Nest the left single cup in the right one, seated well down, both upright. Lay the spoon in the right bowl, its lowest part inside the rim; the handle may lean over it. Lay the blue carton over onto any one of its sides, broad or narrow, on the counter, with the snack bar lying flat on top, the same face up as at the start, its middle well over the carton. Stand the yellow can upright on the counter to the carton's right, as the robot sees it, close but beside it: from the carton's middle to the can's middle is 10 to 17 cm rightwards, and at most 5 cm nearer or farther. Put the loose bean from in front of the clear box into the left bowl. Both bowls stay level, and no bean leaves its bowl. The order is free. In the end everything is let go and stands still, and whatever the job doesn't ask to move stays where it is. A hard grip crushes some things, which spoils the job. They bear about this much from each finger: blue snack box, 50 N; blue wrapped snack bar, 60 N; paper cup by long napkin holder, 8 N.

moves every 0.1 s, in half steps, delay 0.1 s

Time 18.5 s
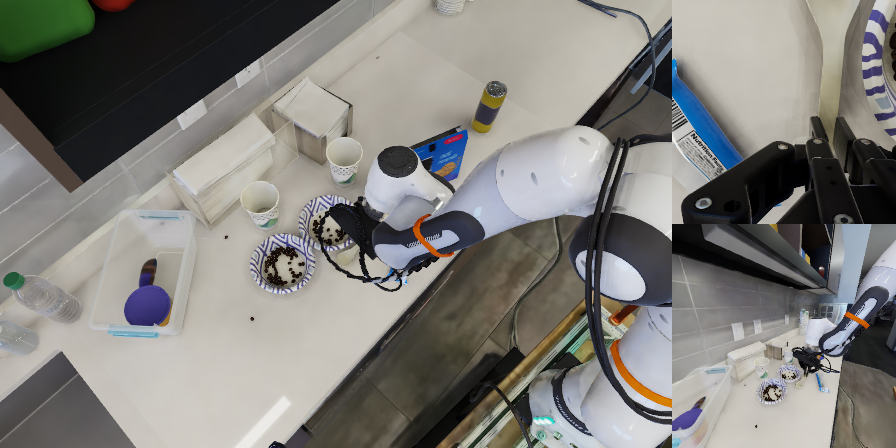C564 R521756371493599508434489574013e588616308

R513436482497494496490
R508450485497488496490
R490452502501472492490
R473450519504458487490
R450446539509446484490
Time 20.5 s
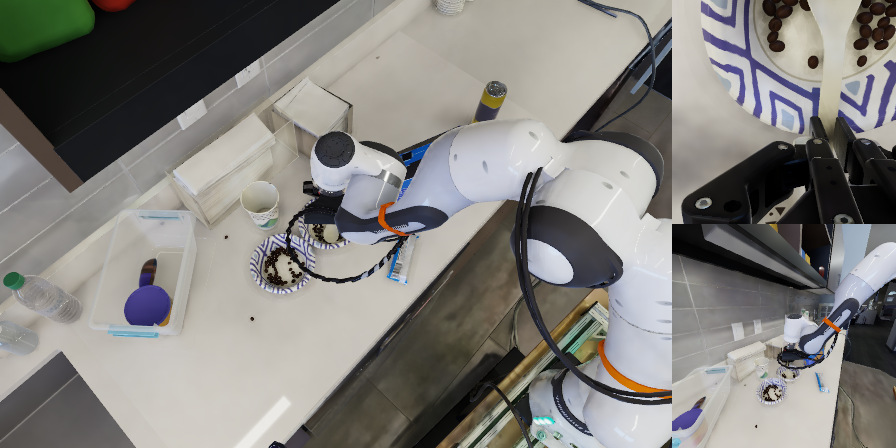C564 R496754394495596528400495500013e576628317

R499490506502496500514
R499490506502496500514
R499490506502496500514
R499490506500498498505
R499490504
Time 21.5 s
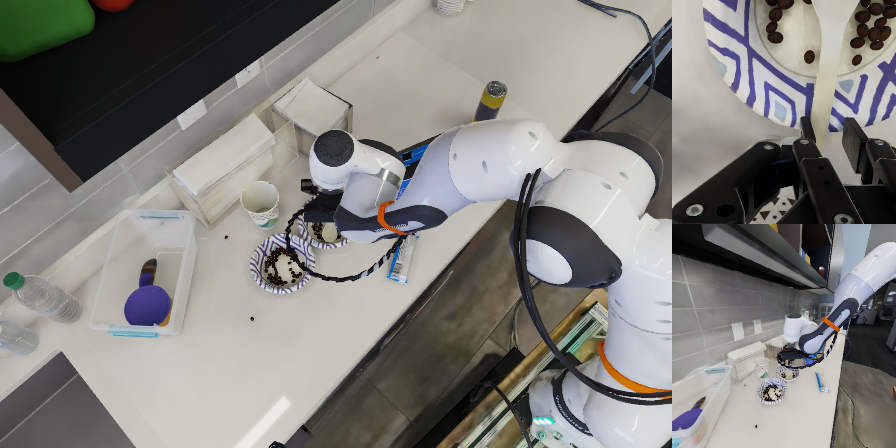C564 R495753395495595529400496498026e575628317

R501498496
R499500496
R499500496
hold
hold
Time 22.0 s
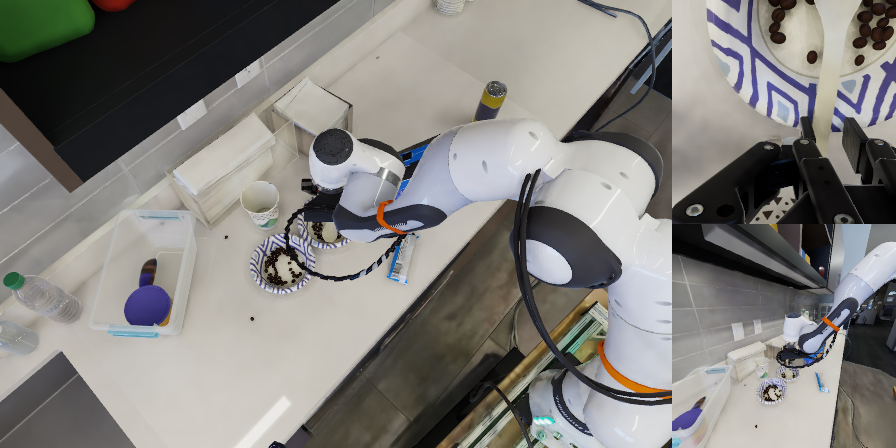C564 R495753395496596529400496499026e575628317

R499490494
R501480492
R501456482
R502436473
R489430447498496500500
R481434422496492501500
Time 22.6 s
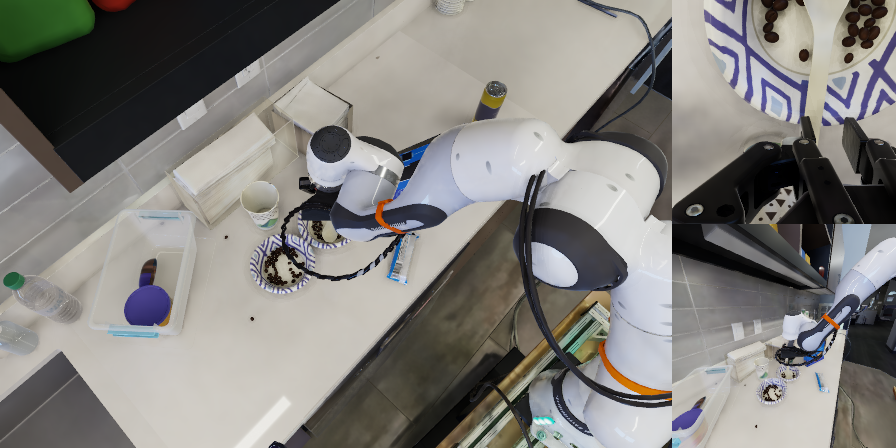C564 R493747393495596528400496498026e576626315

R463458389490486500500
R451480366487484496500
R441496356485482496500
R434504353485482494500
R433506357485482494500
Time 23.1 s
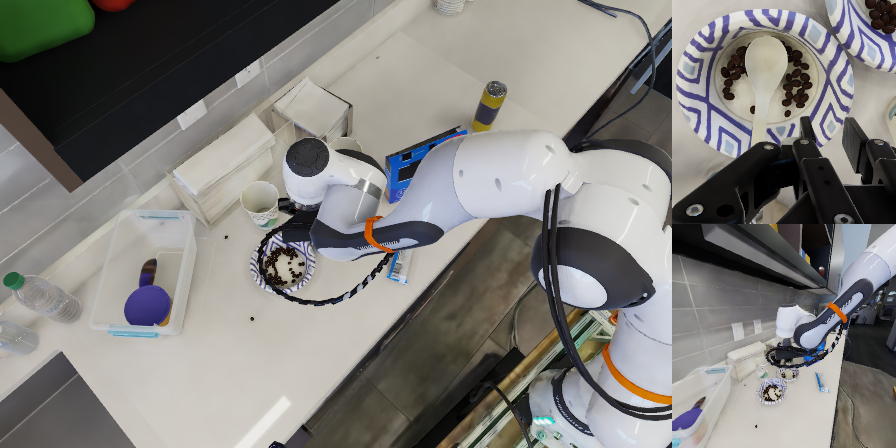C564 R481743370494598520401496489026e575623309

R430504364485482494500
R425504369485482496500
R420508374485480496500
R414514375485480494500
R412518375485482494500
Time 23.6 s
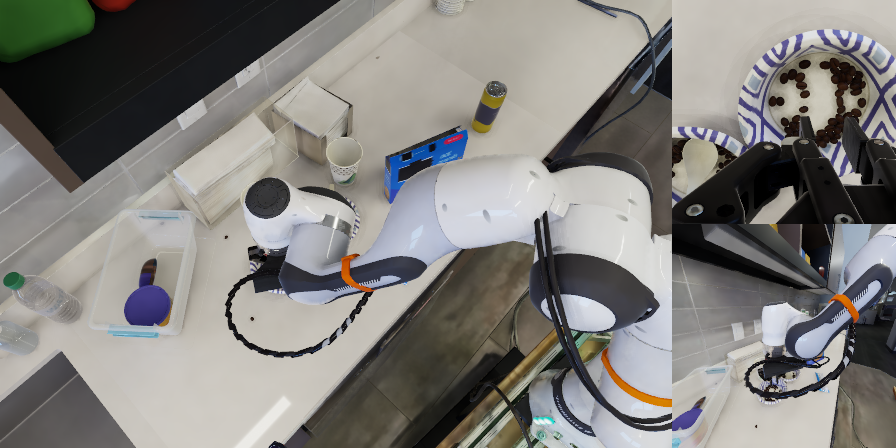C564 R468743342496599510403498476026e570624304

R411518383485482494500
R414518389485484494500
R429516417487488496500
R444514443491492495500
R463510476495496497500
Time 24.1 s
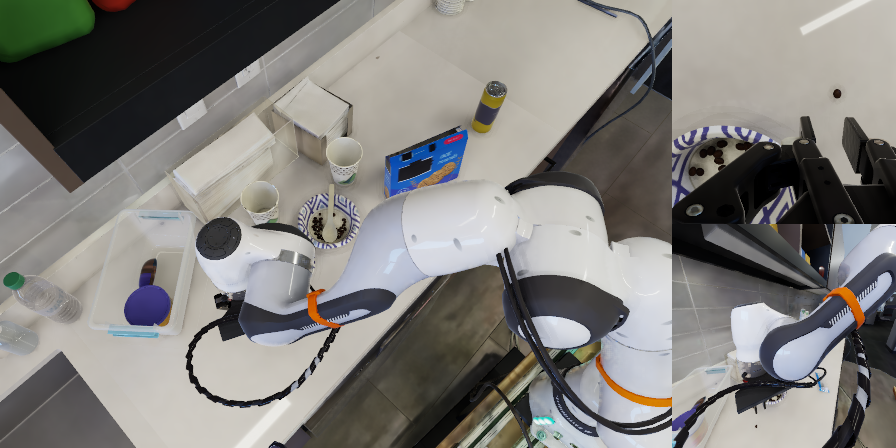C564 R454745320500600501406500466026e562630302

R477508496
R485506507
R491504510
R493504507
R495504507
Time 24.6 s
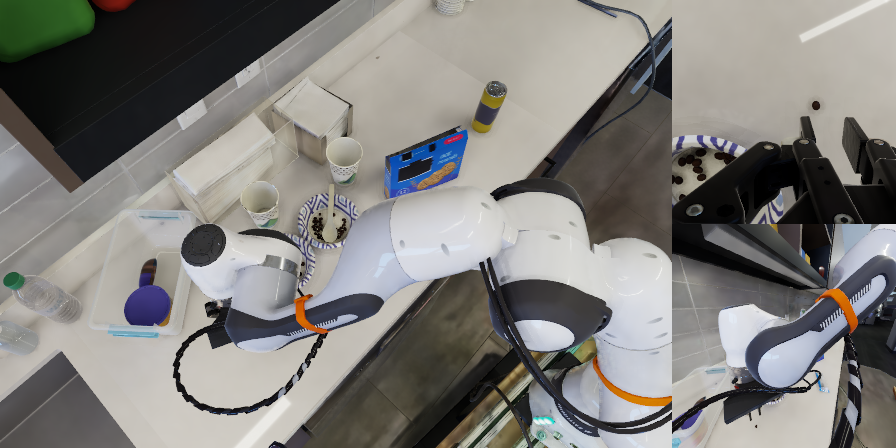C564 R452746319500600500406500465026e560633302

R497502505
R501502504
hold
hold
hold
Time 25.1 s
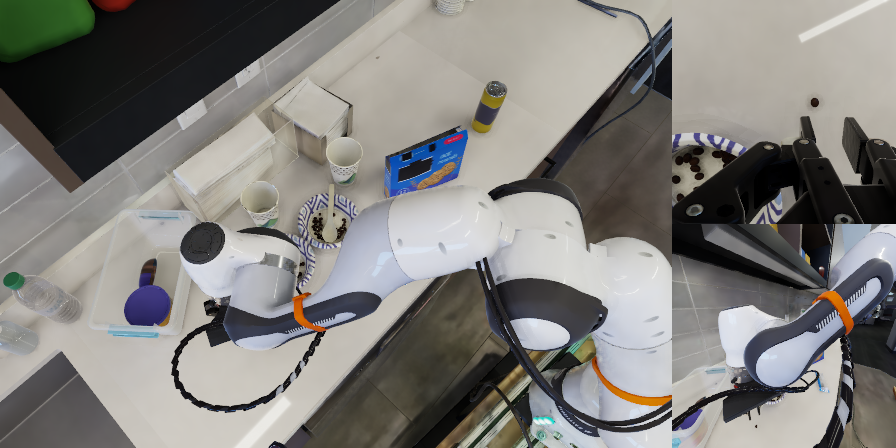C564 R452746320500600500406500466026e559633303

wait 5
R502510502
R502520502
R502542502
R502562502
R500570502
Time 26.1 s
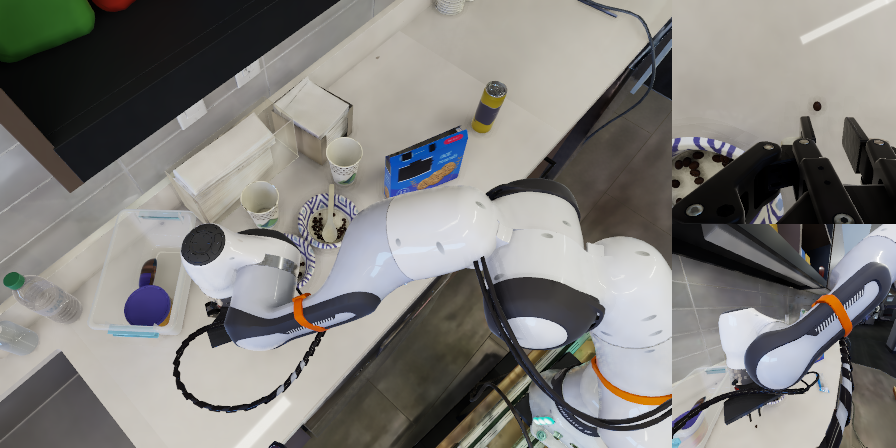C564 R453750319502600499406501465026e559635303

R496570503
R495558505
R493546507503502506500
R493534509503502506500
R493528509503502506500
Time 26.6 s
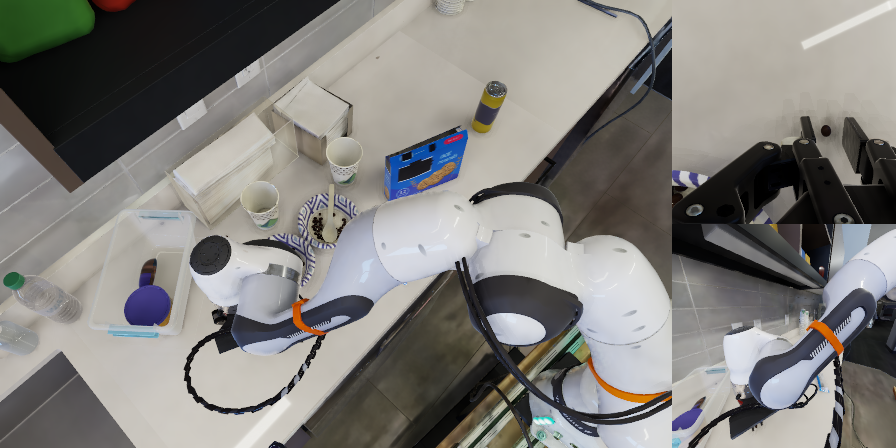C564 R453761319502600498407501464026e556639305

R495522509505502505500
R495520509505502505500
R495516507505502503500
R495512507505502503500
R495510507505502503500
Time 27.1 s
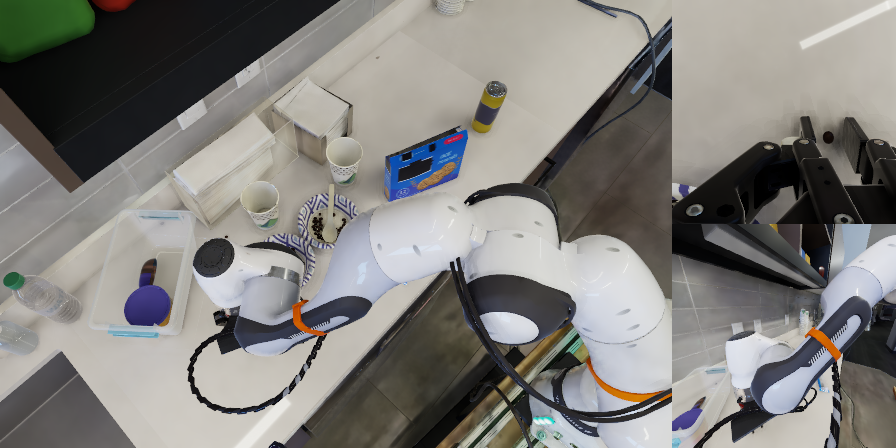C564 R453763319501600498407500464026e555640305

R495510507505502503500
R495510507505502503474
R495510507505502503474
R497510505505502503478
R500510502502502502488
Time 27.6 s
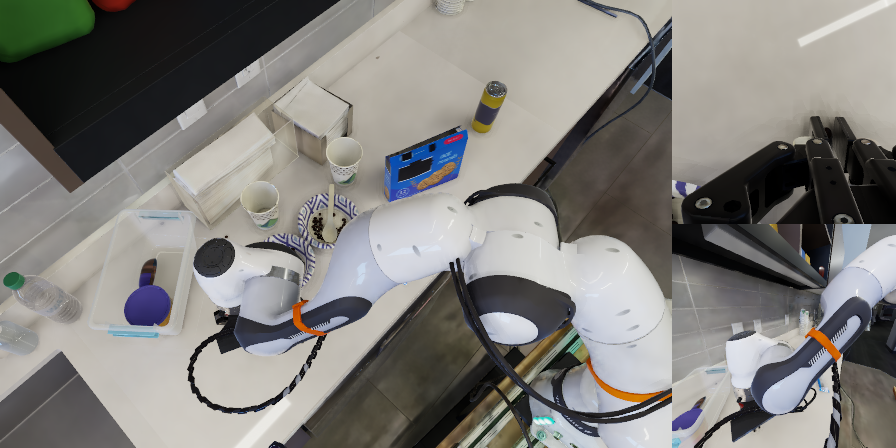C564 R452763320500600499406499465006e555640305

R502508500502502500495
R504508499502502500495
R504508499502502500495
R504508499
R504508499
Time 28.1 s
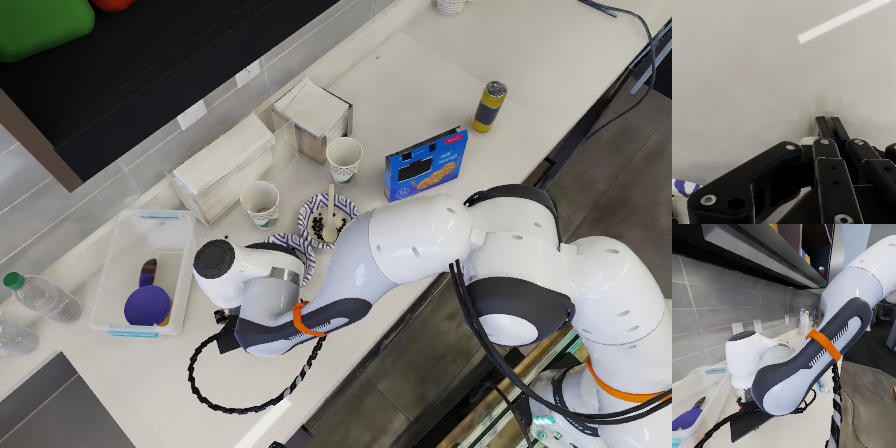C564 R452763320500600500406500465006e555640305

R504508499
R504500499
R504492499
R504470499
R504450499
R504428499
R506412499
R511416494
R513428492
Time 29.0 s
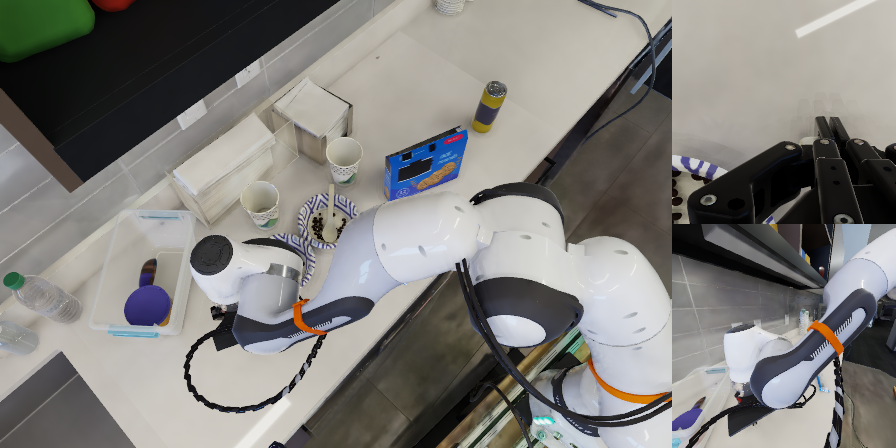C564 R451755322498600502406499465006e556638304

R519450495
R522468500
R537476524498500498495
R549476549502502500495
R567472582506502501495
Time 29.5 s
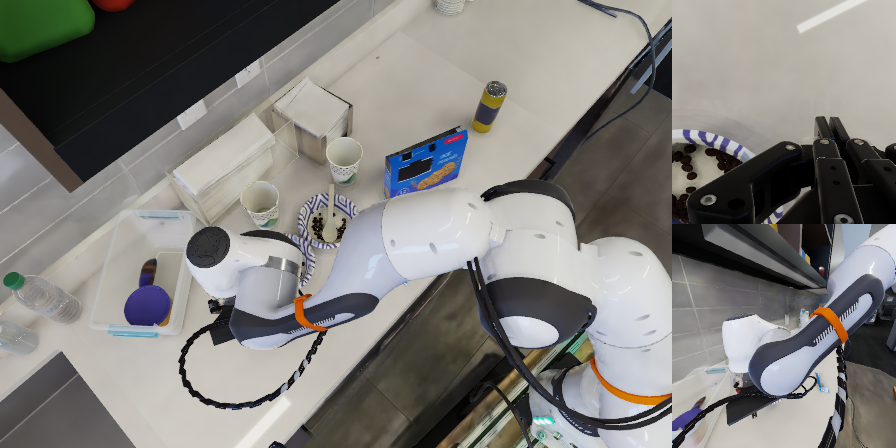C564 R452751325499600503406500467006e559634304

R577466607511500504495
R581476618513500506495
R583486618515500506495
R572508591511498504495
R557526563509498503495
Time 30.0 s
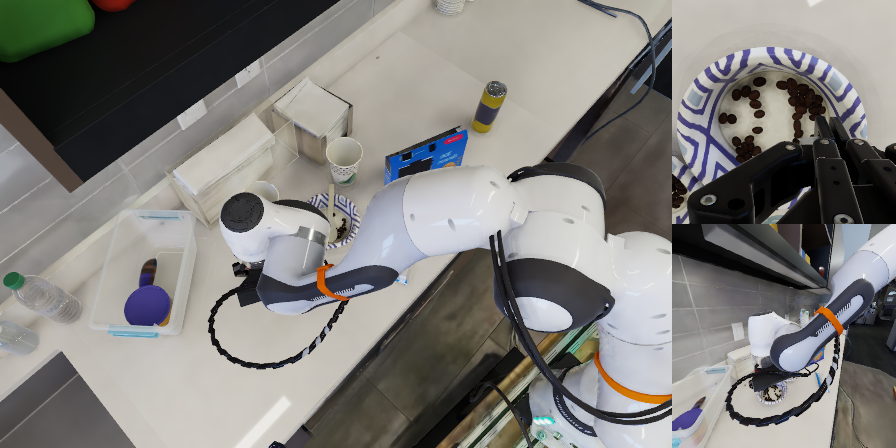C564 R464751347496599511405500470006e564631307

R538534530504496501495
R522538508
R508528499
R502522498
R500510498
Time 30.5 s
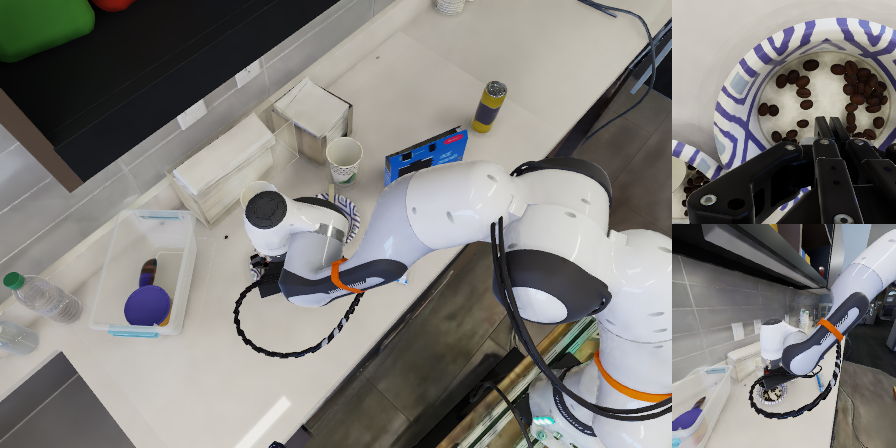C564 R469758351496599512405500469006e565631309

hold
R498496500502498502517
R498494500502498502517
R500494500502498502516
R502494500500500500506
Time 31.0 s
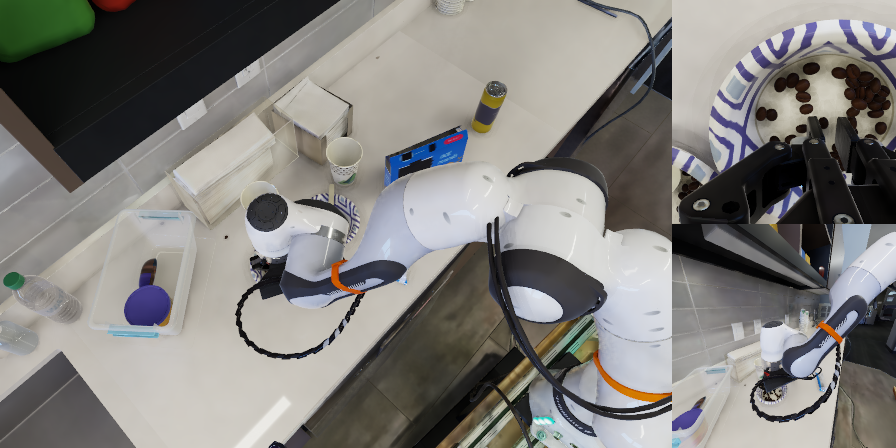C564 R468759351495599513405500468023e565632309

R502494500
R502494500
R502494500
R502494500
R502494500
R502494500
R504496497
R504498497
R504500497
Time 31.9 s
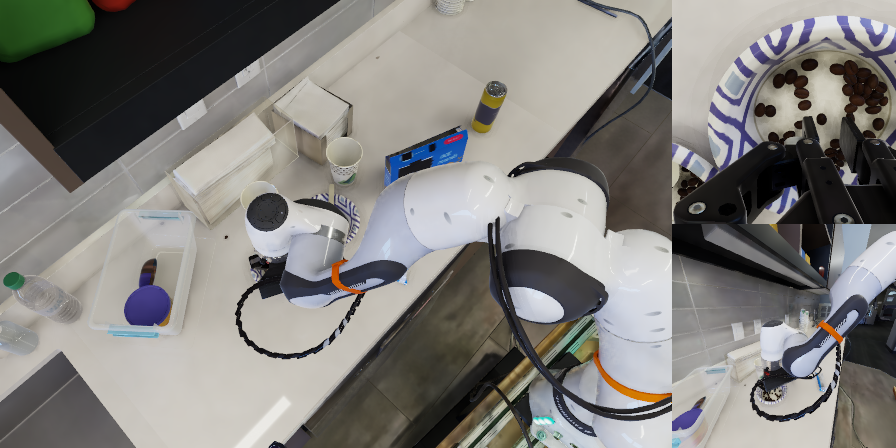C564 R468758351495599513405499468022e565632309

R506500497
R506500497
R504500497
hold
hold
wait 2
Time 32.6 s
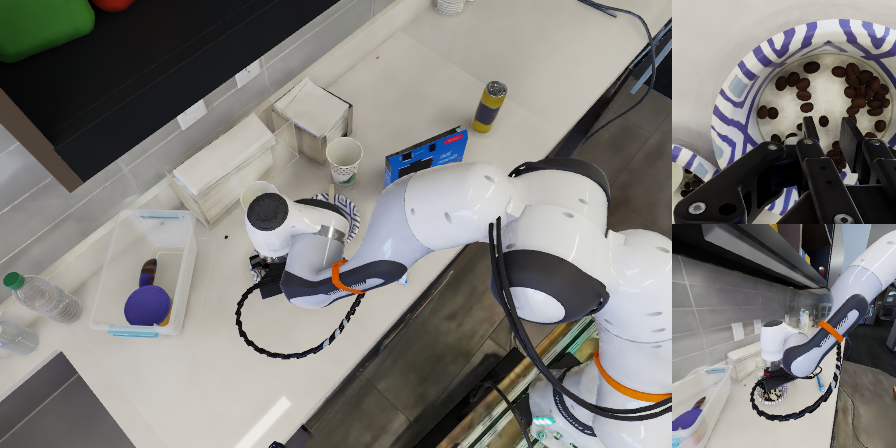C564 R468758351495599513405500469022e565631309

hold
R500490500
R500480500
R498456502504498501500
R497436505507498503500
R492432515522500510514
R490436526535500514514
R486450537550502522537
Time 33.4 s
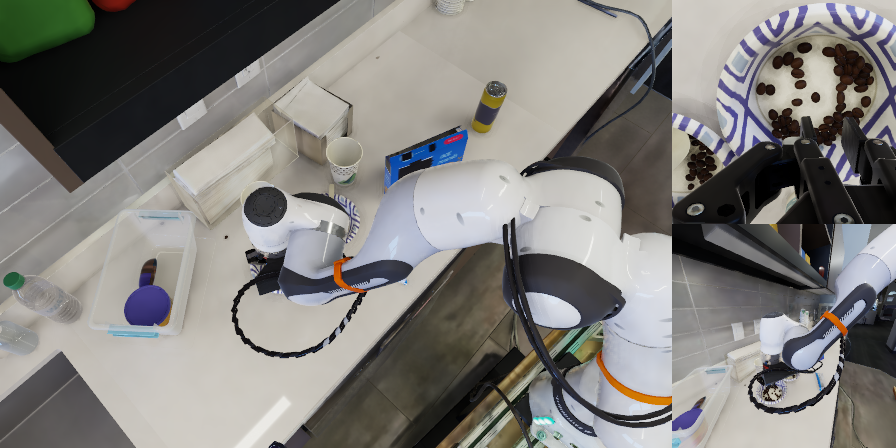C564 R467748354493598520405500468035e567627305

R481464542560502528527
R479474542564500532540
R476478541566498531540
R474480537562498530534
R469480534560496530525
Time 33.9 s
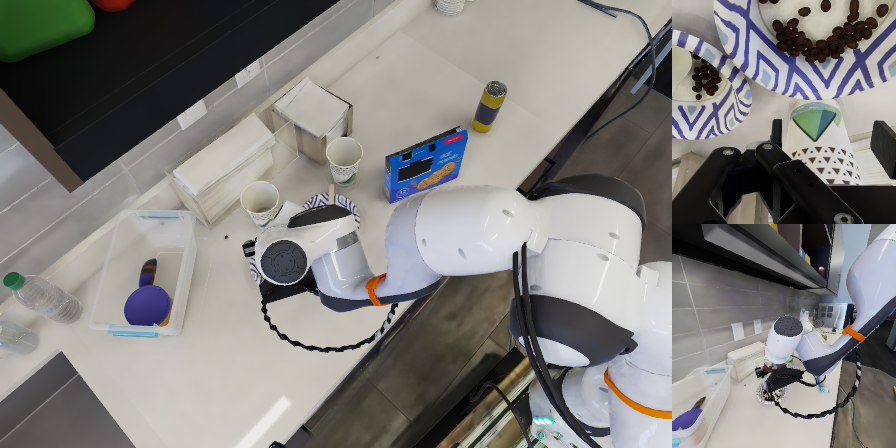C564 R465740364479578559405499469073e566624295

R468488524547496525515
R469500519534496519506
R476512512520496511500
R477514508511496506500
R479516506507496503500
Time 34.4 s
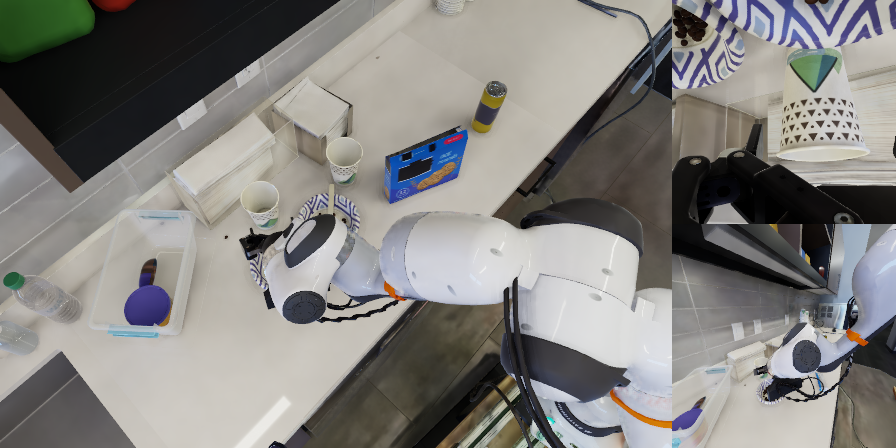C564 R463737367471561574406495468088e563625288

R478514504506496501500
R478516502504496501500
R476516500504496501500
R480516499
R484514501
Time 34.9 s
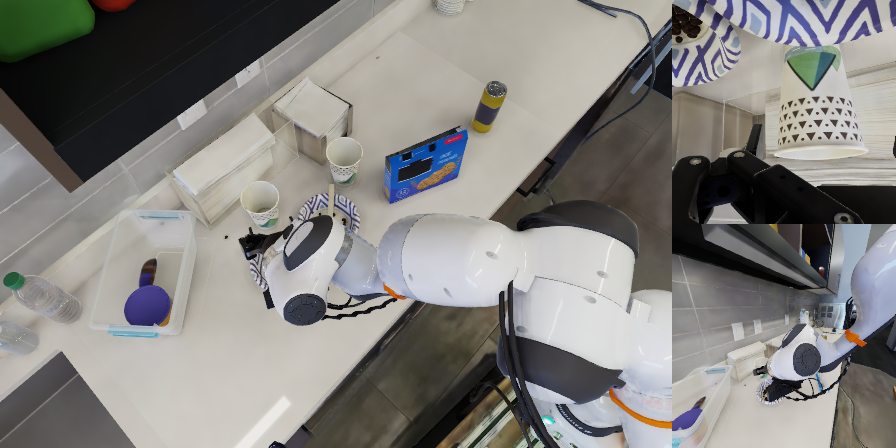C564 R462738367470560574406495467088e562626288

R490508500
R496502501
hold
R502496500
R504496499
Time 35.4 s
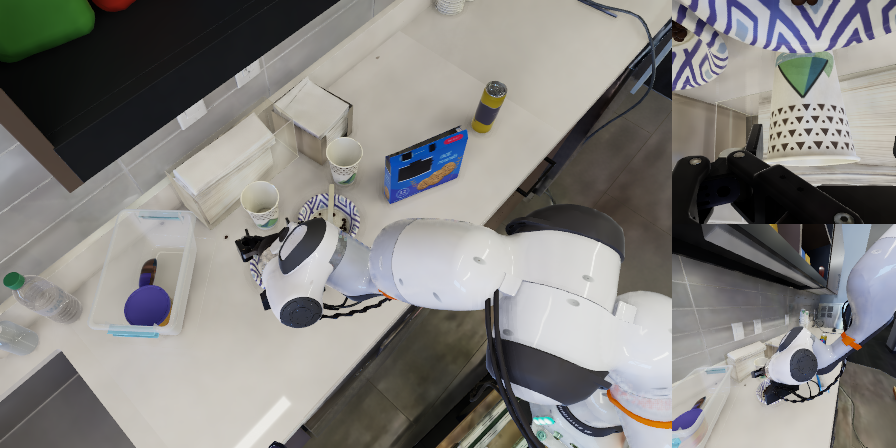C564 R460739368470559575406495466088e560628288

R504498499
R504498499
R504498499
R504498499
R504498499
R504498497
R504498497
R503498495
R503498495
R503500495
R504500497
R506502497
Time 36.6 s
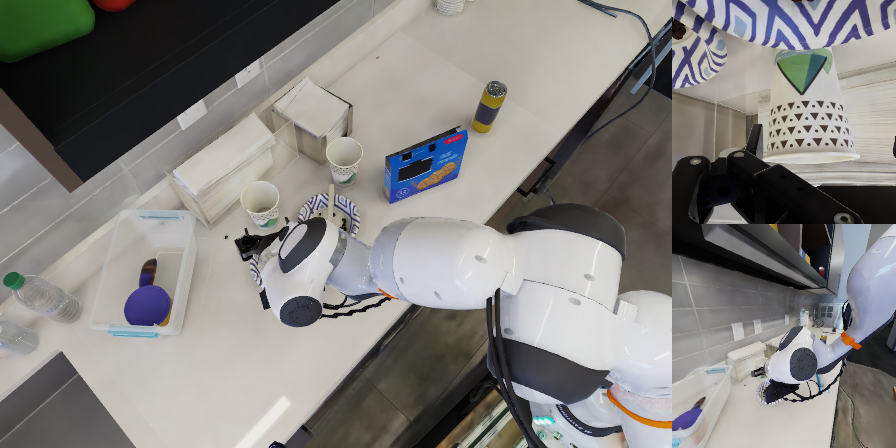C564 R460739368470559575406495466088e560627288

R506502497
R504502497
hold
hold
hold
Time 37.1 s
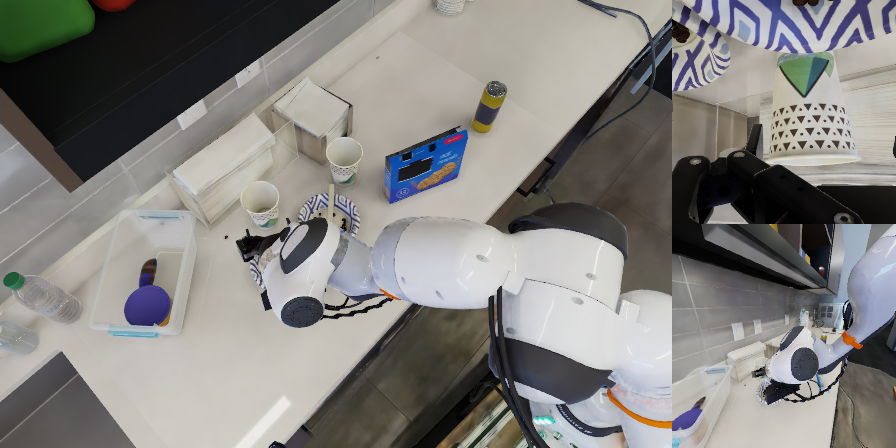C564 R461739367470560575406495466088e561627288

hold
R499500504
R497502509504498497500
R493504517506498497500
R488506524508498497500
R483510533510500496500
R476512541510500498500
R471514543510500498500
R469518546510500498500
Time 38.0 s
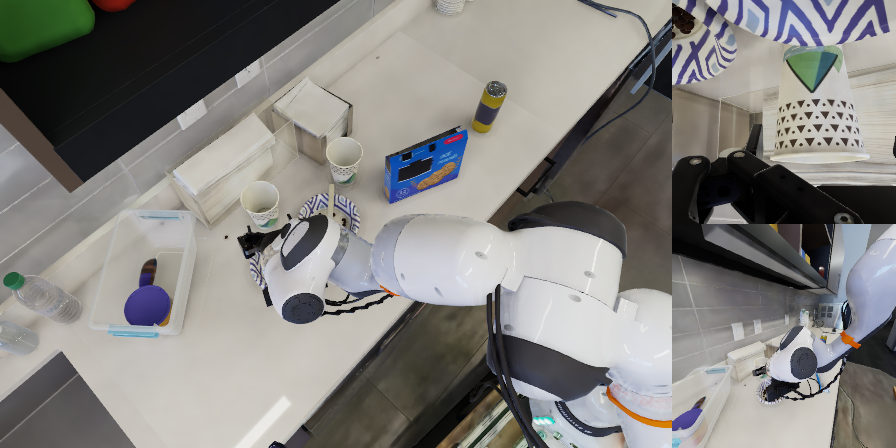C564 R461739371471558576406497466088e560628289

R469518546510500498500
R467518544510500498500
R467518542510500500500
R467516542510500500500
R469516542510502500500
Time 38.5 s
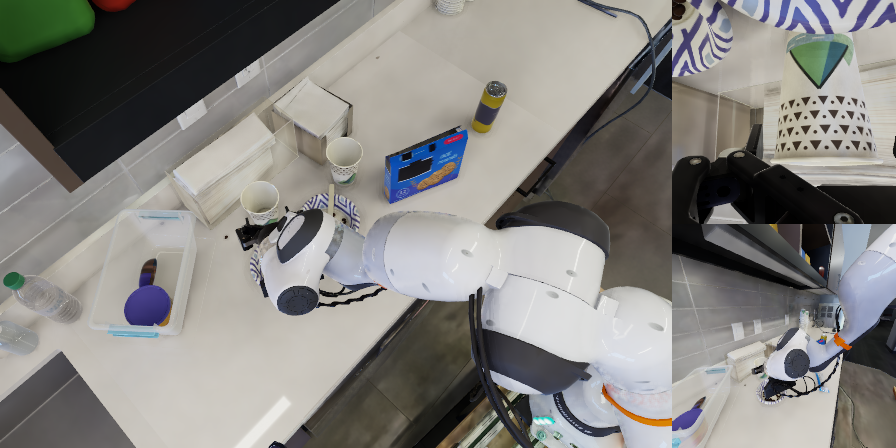C564 R459740376471557577406498466088e557631291

R469516542510502500500
R471516542510502500500
R471518542508502501500
R473518541508500501500
R474516541508500501500
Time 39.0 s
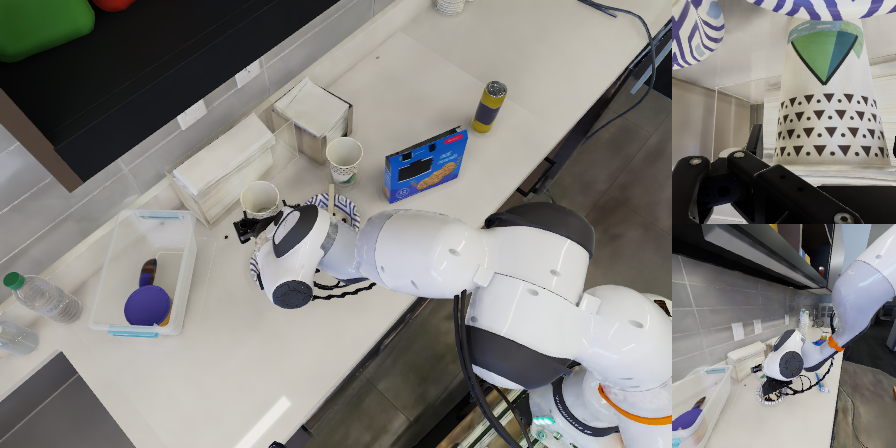C564 R457742382472555579405499468088e555635293

R475516535508500501500
R478514528508500501500
R479512520506500501500
R480510516506498501500
R480508514
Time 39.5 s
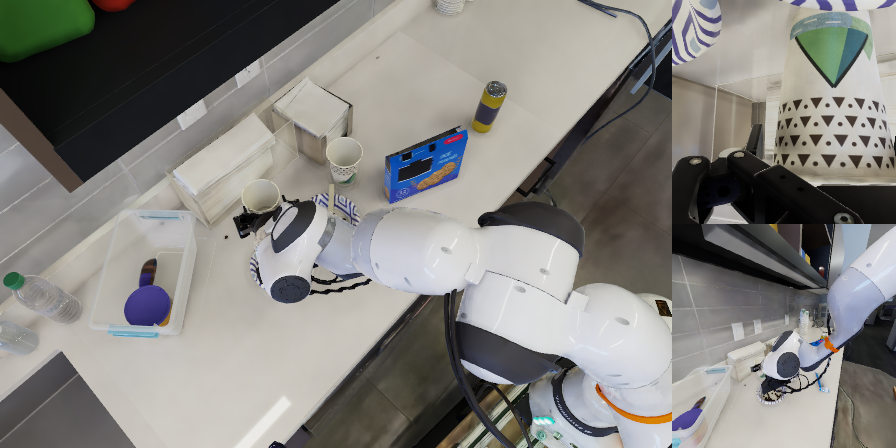C564 R457743385473554580405499468088e553637294

R482508513
R482508513
R484508511
R487508506
R490504502
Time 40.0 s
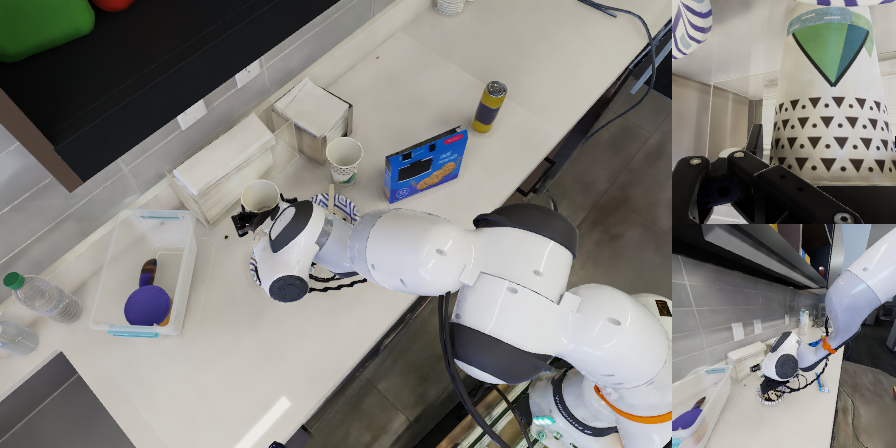C564 R455744386472552581405500467088e552639294

R496500499
R499496496
R501496496
R504496497
R504498497
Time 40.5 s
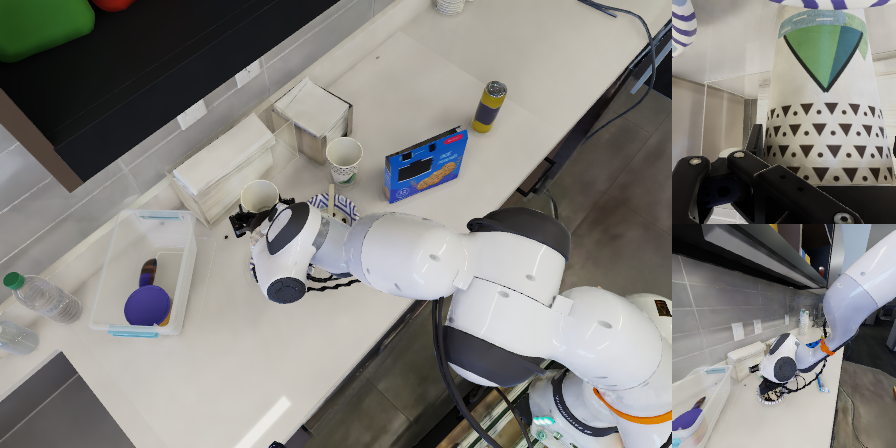C564 R454744386472551581406500467088e551640294

R506498499
R506498499
R504498497
R504498497
R504498497
R504498497
R504498497
R504498497
R504500497
R504500497
R504500497
R504502497
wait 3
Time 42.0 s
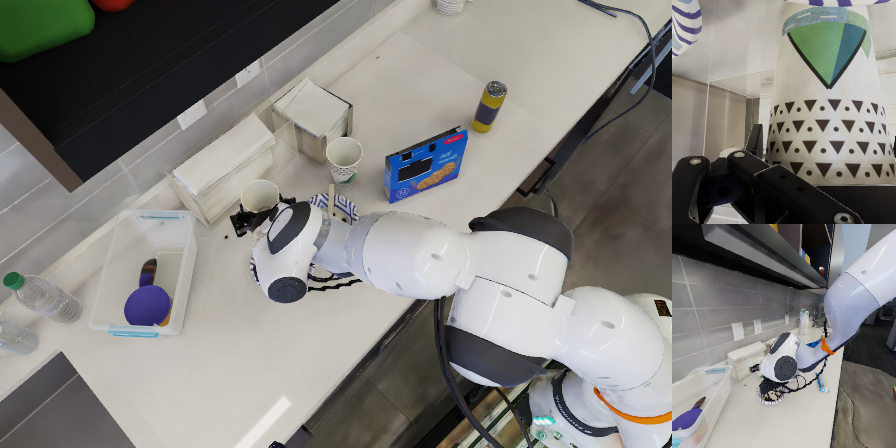C564 R455744386472551581405500467088e551640294

hold
hold
R498500500500500500489
R498500500500500500489
R498500500500500500491
hold
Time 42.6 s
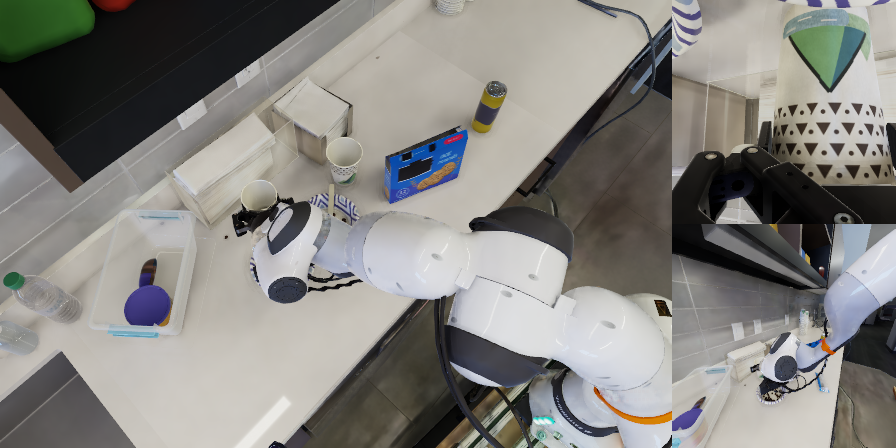C564 R454743386472551581405500467077e552639294

R500498500
R500494502
R500478502
R500464502
R507440503
R513422504500504498500
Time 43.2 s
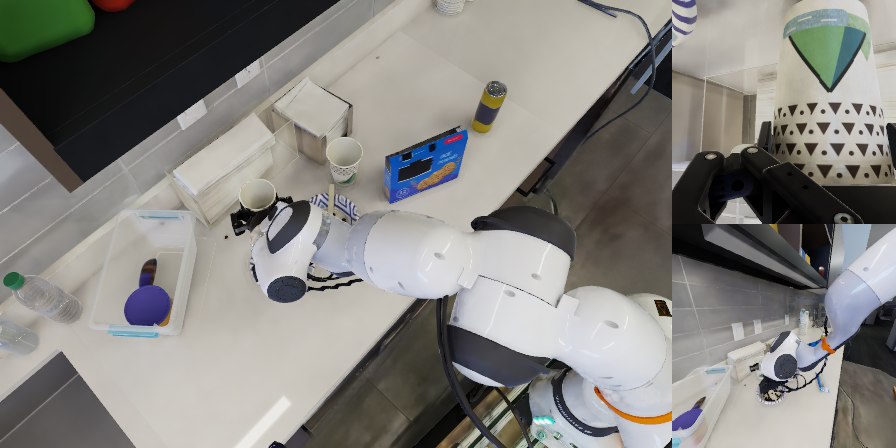C564 R453740386471551581406499467077e553637294

R539412512500510498500
R560410520497516496500
R592414529499524496500
R616420535499530496500
R628426537499532496500
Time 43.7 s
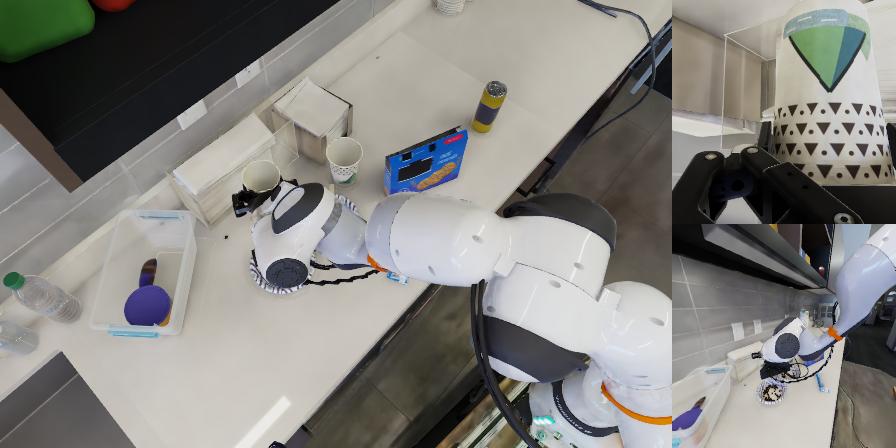C564 R462724391477551583403498474077e561628293

R634428538497534496500
R632430536497532496500
R628432535497532496500
R604446527497526496500
R583458520497520496500
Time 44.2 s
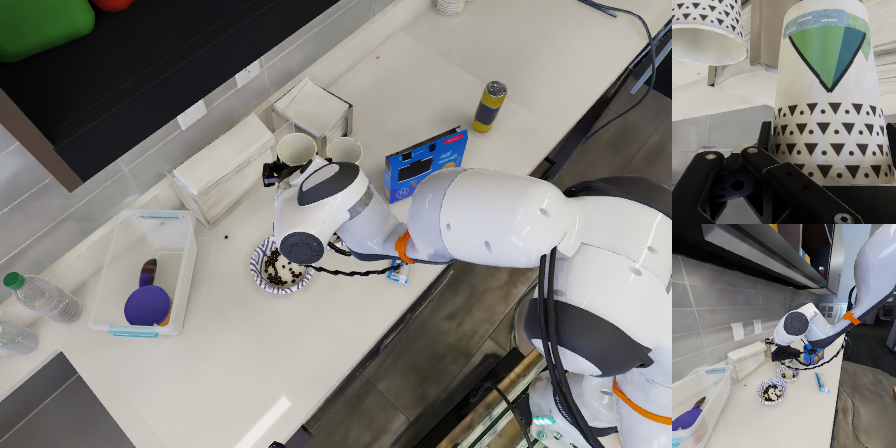C564 R483710398493551586400499493077e573619293

R553476511500514498500
R534490506500510498500
R521498503500508498500
R515498504500506498500
R511498504500506498500
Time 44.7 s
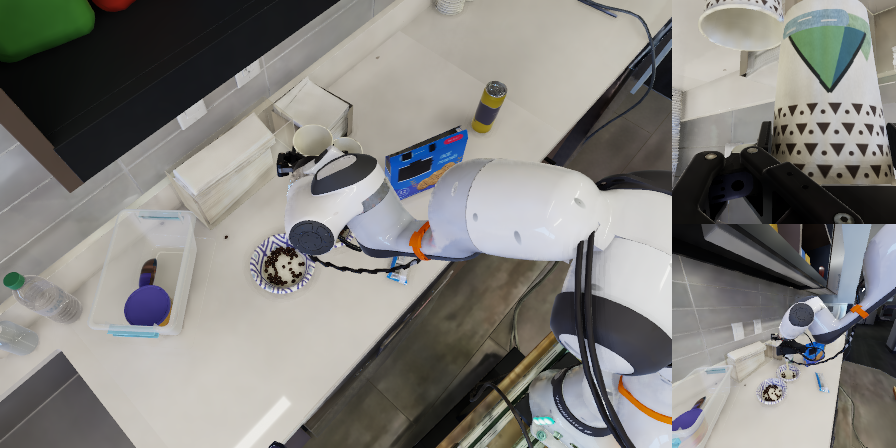C564 R488709398496552585400499495077e577616293

R511496504500506498500
R509494505
R505494503
R500496502
R498496500
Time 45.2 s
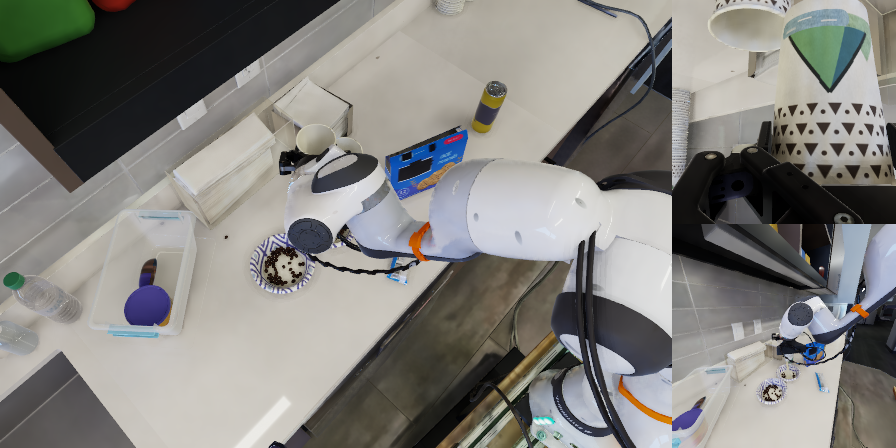C564 R489708399498552585400500498077e577616293

R496498501
hold
hold
hold
hold
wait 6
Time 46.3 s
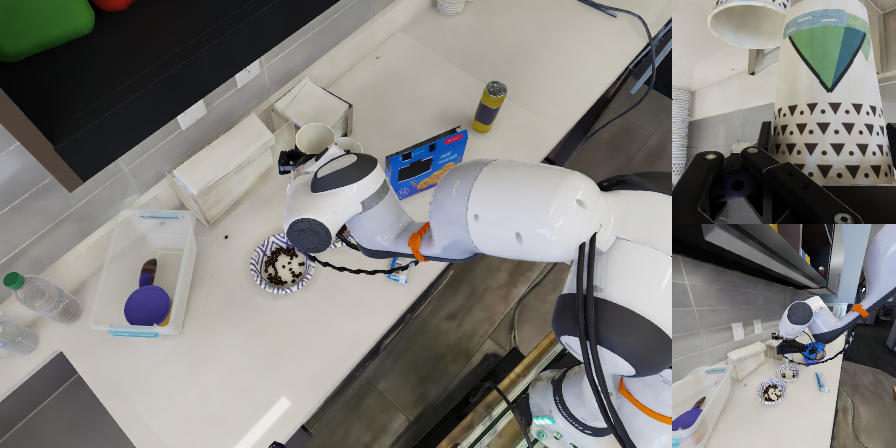C564 R489708399498552585400500498077e577616293

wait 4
R508504509
R515504518
R533504539
R550506554
R562508567
R567512570
R558518557
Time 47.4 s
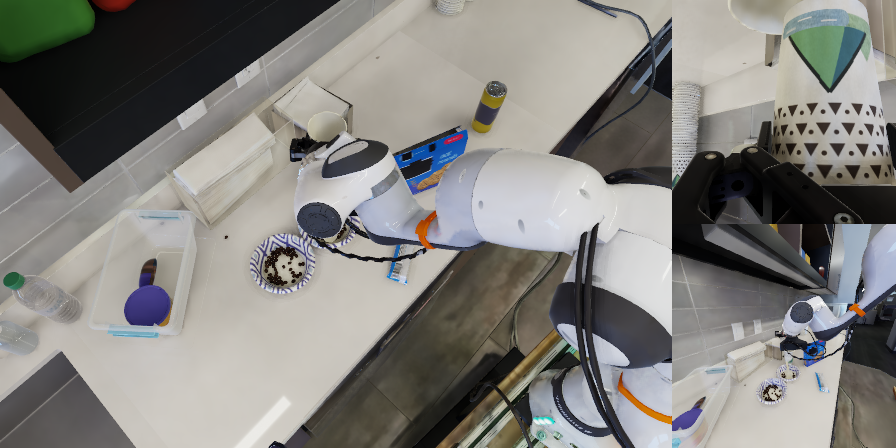C564 R497707409501551586400501500077e578616295

R548522545498494502500
R528530524498494502500
R514536512499496504500
R502544502499496504500
R498546498499496504500
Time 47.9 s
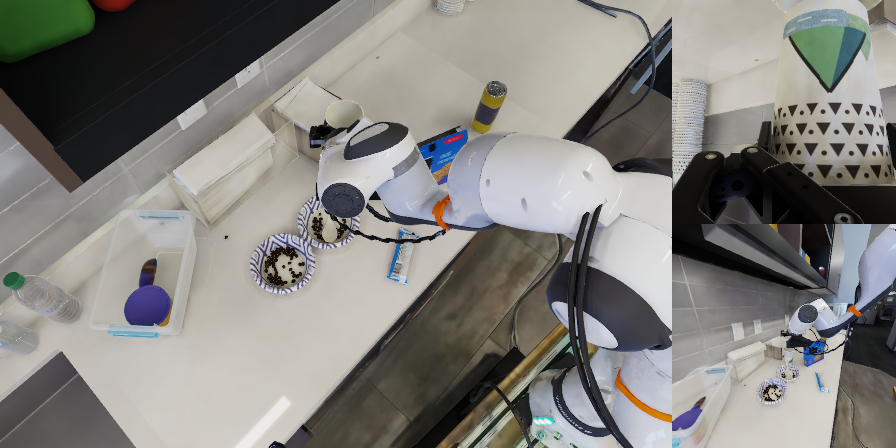C564 R504710416501551586400502500077e578616298

R495550497499496504500
R494552499499496504500
R494554499499496506500
R494558501499496506500
R494558501499496506500
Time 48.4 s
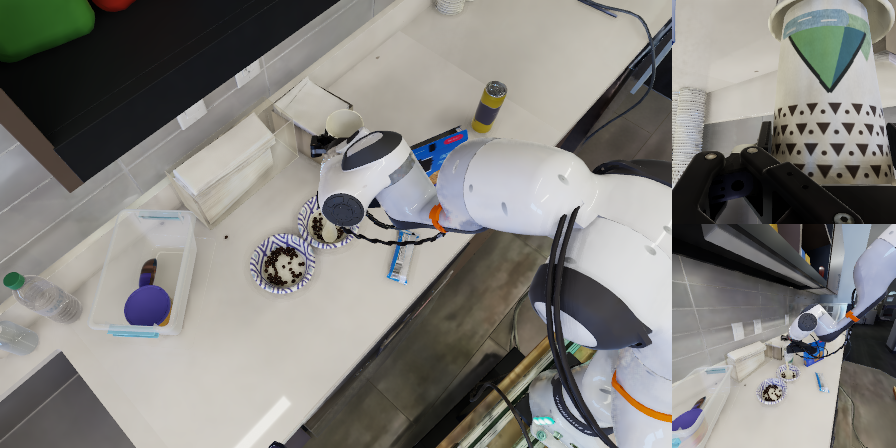C564 R504718415501551586400502499077e575619299

R494558503499496506500
R492552503499496506500
R493548505499496506500
R493540505499496504500
R492536503499496504500
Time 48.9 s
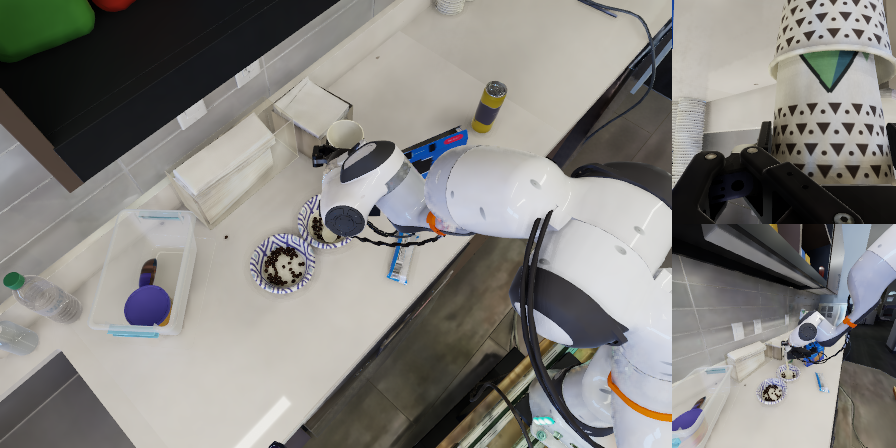C564 R505726415501551586400502500077e571622300

R492530503497496507500
R492524501497496507500
R492518503497496507500
R492514501499496506500
R492512501499496506511
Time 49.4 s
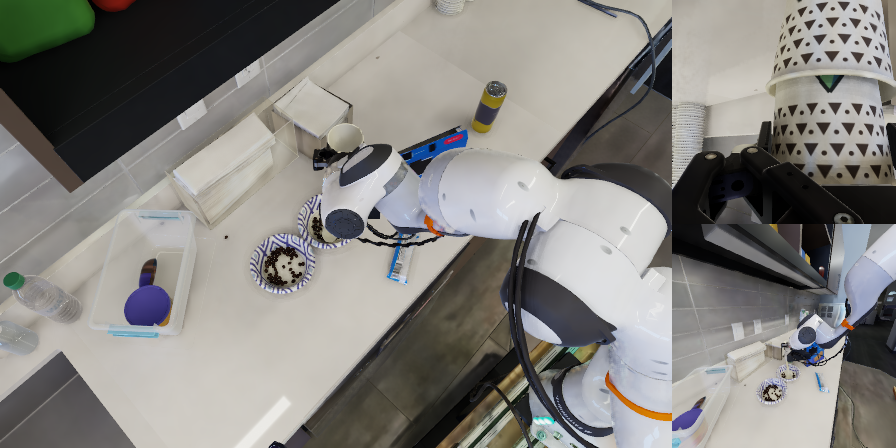C564 R505729415501551586400502500077e569623300

R492512501499496504511
R494512501497496505509
R494510501
R496508501
R498504500
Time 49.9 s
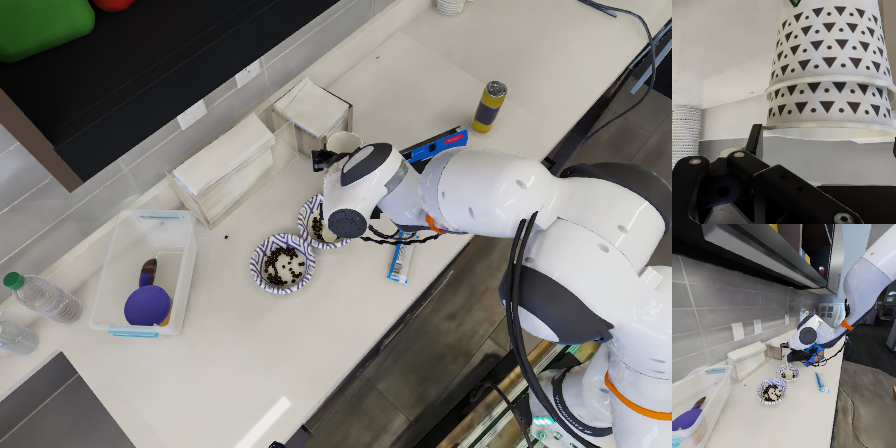C564 R504730416499552586400500498088e569623301

hold
hold
hold
hold
hold
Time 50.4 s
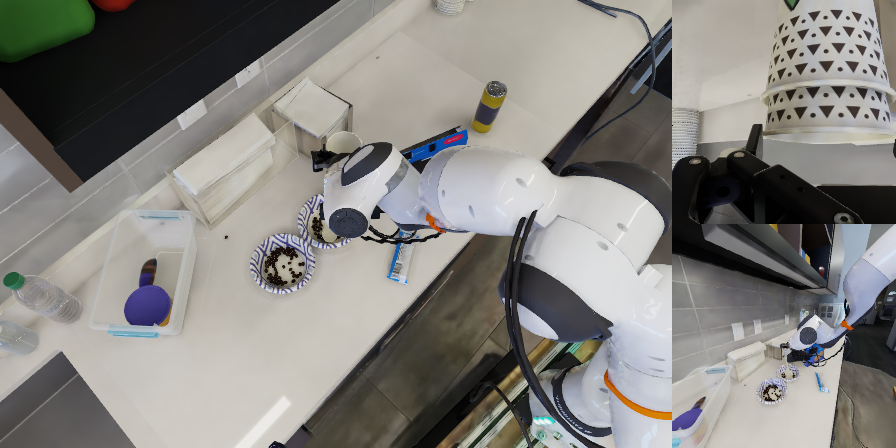C564 R504730415498552585400500498088e570623301

hold
R504498497
R505496495
R509488490
R511480484
R512470474
R512458463
R515448445
R519438432498502498500
R533422430485502496500
R544408434471504495500
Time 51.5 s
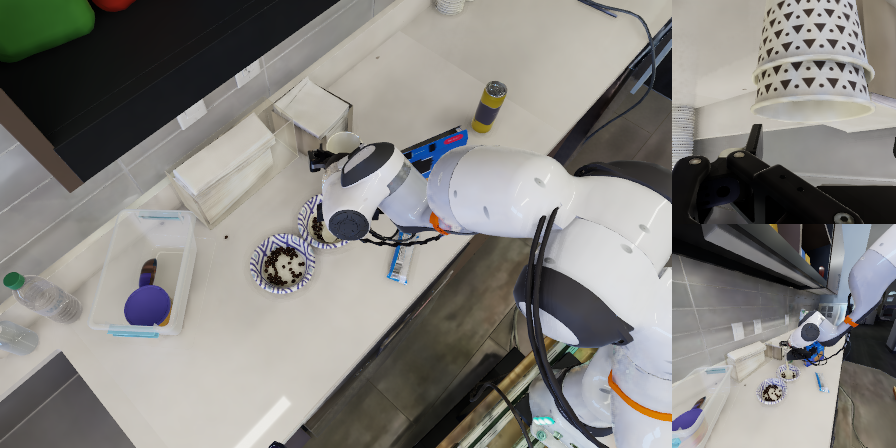C564 R502724410496553585400497496088e575619299

R567398454454504494500
R565418467459502495500
R573426477453498496500
R561454477461496497500
R570466482455490496492
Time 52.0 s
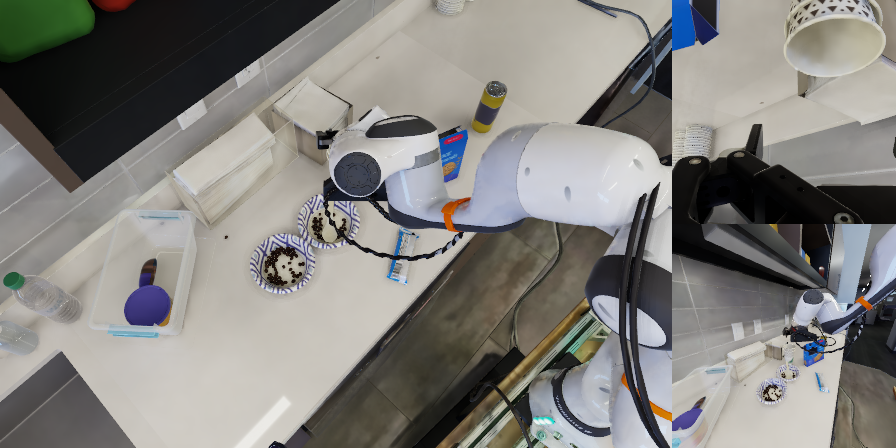C564 R510707409500571570400499500088e589611296

R555482478465488496492
R566480485457484497494
R554488481465486498500
R560492484463470496500
R564496483462460494500
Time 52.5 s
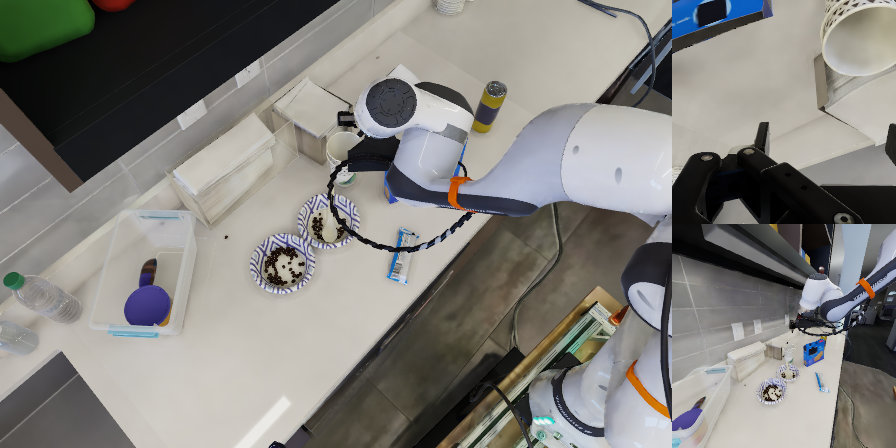C564 R519702411496584554400499493080e596608296

R555502478469462495500
R557504480468454493500
R557508476466444490500
R559512476463434486494
R560510484465430486494
